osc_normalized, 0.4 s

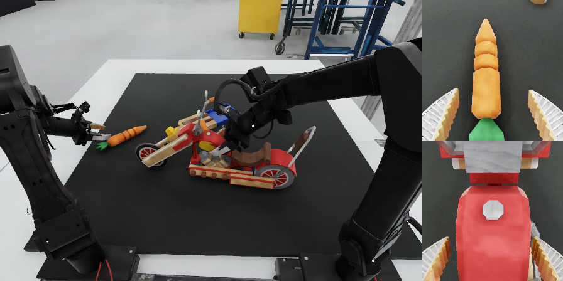R 283 4 141, 6 71 -71, 99 -11 -3, 64. L 401 406 78, 55 -61 -58, -74 -67 0, 56. Camera -195 -3 566, 75 4 -66, 4 -100 -1

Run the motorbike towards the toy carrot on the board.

[-0.005, 0.001, 0.001, 0.000, 0.000, 0.000, -0.42, -0.004, 0.002, 0.001, 0.000, 0.000, 0.000, -0.24]
